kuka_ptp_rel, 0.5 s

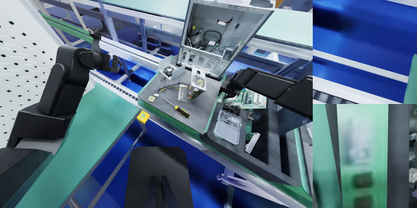R joints -54 52 74 -76 -98 -59 55, 565 -427 4, 3 -6 -100, -62 -78 3, 40. L joints 29 -35 -19 111 39 14 -73, 613 242 212, 74 -20 -64, -27 -96 0, 93. Torso joints 31. Base. Camera 218 24 485, 51 -1 -86, 0 -100 0

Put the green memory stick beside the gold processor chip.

R: PTP_REL {A1 -0.32, A2 0.06, A3 0.01, A4 -0.13, A5 0.05, A6 0.46, A7 0.38}
R: GRIP(7.7)
L: GRIP(94.1)
